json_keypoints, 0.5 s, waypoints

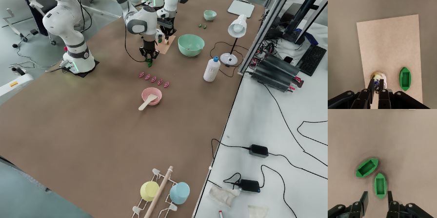R 369 -279 48, 0 0 -100, 98 20 0, 37. L 364 9 65, -3 -1 -100, -100 -1 3, 11. Camera 861 -1142 883, -21 53 -82, 89 45 6
{"right": {"points": [369.2, -278.8, 168.2, 341.1, -284.4, 48.3, 396.7, -273.1, 48.1]}, "left": {"points": [367.9, 10.0, 184.7, 348.4, 8.4, 65.3, 379.7, 8.8, 64.3]}}

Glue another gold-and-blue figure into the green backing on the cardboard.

{"right": {"points": [371.5, -276.3, 169.1, 343.1, -281.6, 49.2, 398.9, -270.9, 48.9]}, "left": {"points": [363.0, 16.5, 182.0, 352.0, 16.1, 62.0, 372.0, 16.7, 61.9]}}
